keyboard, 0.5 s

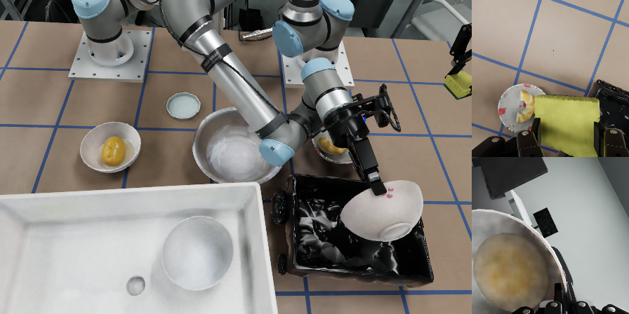R 295 500 230, 23 -2 -97, -40 -91 -8, 7. L 484 431 439, 0 100 0, 36 0 -93, 47. Camera 798, 5 86 50, 100 -6 0

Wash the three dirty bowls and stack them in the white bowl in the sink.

R> a38 r23 s49 i15 e3 l6 x7 L> x40
